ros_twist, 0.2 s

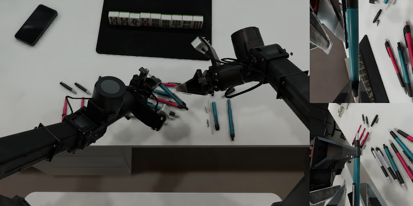R 320 -71 151, -7 88 -48, 40 -41 -82, 29. L 341 -1 139, 63 -65 -42, -30 30 -91, 9. Camera 0 1 850, 37 0 -93, 0 -100 0

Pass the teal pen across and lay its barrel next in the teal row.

right_twist: {linear: {x: -0.015, y: 0.077, z: -0.031}, angular: {x: 0.00, y: 0.05, z: 0.01}}
right_gripper: {position: 0.024}
left_twist: {linear: {x: 0.000, y: 0.000, z: 0.000}, angular: {x: 0.00, y: 0.00, z: 0.00}}
left_gripper: {position: 0.000}
